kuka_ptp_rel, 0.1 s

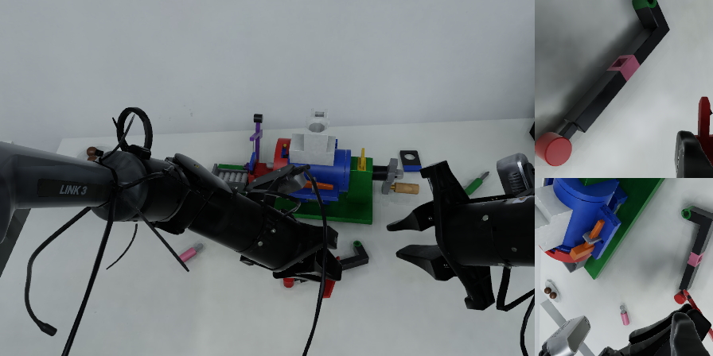R joints 27 78 -34 57 14 35, 282 -112 140, 51 48 -72, -68 -28 -67, 23. L joints -30 113 -61 -73 38 45, 289 -28 68, 4 -68 -73, -31 -70 64, 15. Camera -12 20 547, 69 4 -72, 0 -100 -5

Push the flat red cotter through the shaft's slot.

R: PTP_REL {A1 8.20, A2 0.37, A3 1.72, A4 3.01, A5 -8.14, A6 -4.08}
R: GRIP(23.8)
L: PTP_REL {A1 0.66, A2 -0.50, A3 0.70, A4 -3.16, A5 0.15, A6 0.88}
L: GRIP(0.0)
